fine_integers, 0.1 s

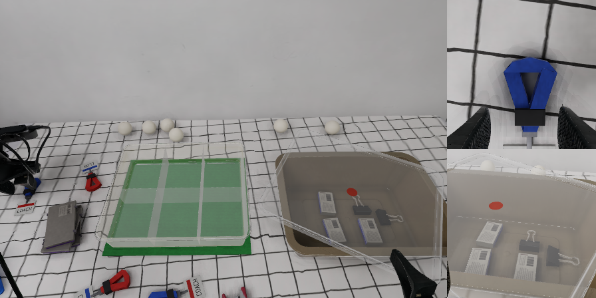R 177 -274 145, 94 10 -33, 12 -99 3, 100. L 393 500 32, 20 5 -98, 21 -98 0, 42. Camera 13 18 546, 69 2 -73, 0 -100 -3
17708,-27406,14526,-25205,-1828,-17922,9980,39341,50025,3195,-30835,-3265,-3211,4158

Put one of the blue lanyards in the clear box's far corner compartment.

17708,-27407,14527,-25206,-1829,-17922,9980,39414,49826,1736,-30824,-3127,-3263,4113
